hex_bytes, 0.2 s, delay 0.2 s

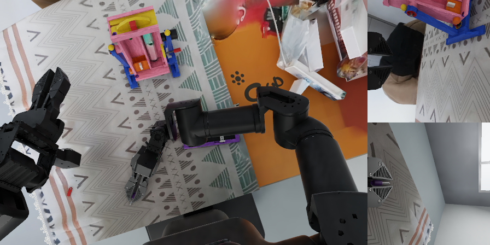R -157 784 -244, -35 36 -86, -93 0 38, 9. L -298 577 108, -2 55 83, -96 22 -17, 18. Camera 808, 1 100 -1, 100 -1 0

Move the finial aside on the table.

87A8077CC800800800FFF800800800800800800D38
